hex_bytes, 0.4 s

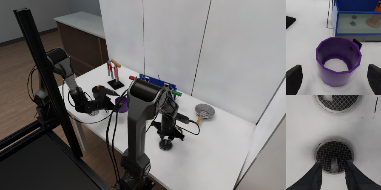R 117 718 548, 4 100 6, 83 0 -56, 33. L -158 686 781, 54 48 69, 81 -7 -58, 92. Camera 764, 0 63 78, 100 0 0

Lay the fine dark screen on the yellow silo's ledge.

8067FC7ED80780A7FAA7D7545746064853077E9128
